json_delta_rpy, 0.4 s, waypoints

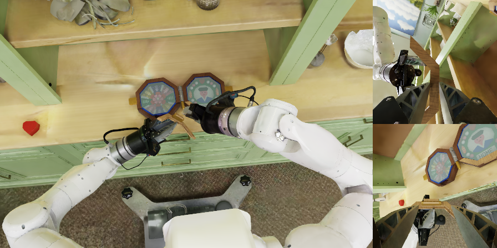R 400 -12 418, 42 55 -72, -28 -68 -68, 54. L 413 43 373, 25 -88 39, 90 7 -43, 13. Camera 89 35 1233, 34 -4 -94, -11 -99 0

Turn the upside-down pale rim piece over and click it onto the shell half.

{"right": {"position": {"x": 46.4, "y": -60.7, "z": -47.6}, "rotation": {"roll": 5.0, "pitch": -0.2, "yaw": -2.0}, "grip": 0.55}, "left": {"position": {"x": 6.4, "y": 3.7, "z": -8.0}, "rotation": {"roll": 1.1, "pitch": 10.9, "yaw": 5.1}, "grip": 0.00}}
